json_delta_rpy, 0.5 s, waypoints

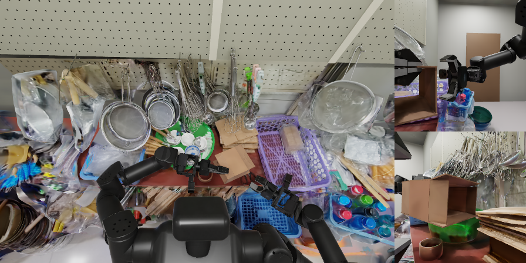R 288 -251 213, 55 83 -1, 0 -1 -100, 107. L 313 -126 252, -14 -99 0, 0 0 -100, 2. Camera 7 10 1172, 49 0 -87, 2 -100 1

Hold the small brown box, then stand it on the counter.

{"right": {"position": {"x": 39.9, "y": 63.0, "z": -1.8}, "rotation": {"roll": 3.8, "pitch": 1.8, "yaw": -0.1}}, "left": {"position": {"x": 0.0, "y": -0.1, "z": 0.0}, "rotation": {"roll": 0.0, "pitch": 0.1, "yaw": 0.0}, "grip": 0.00}}
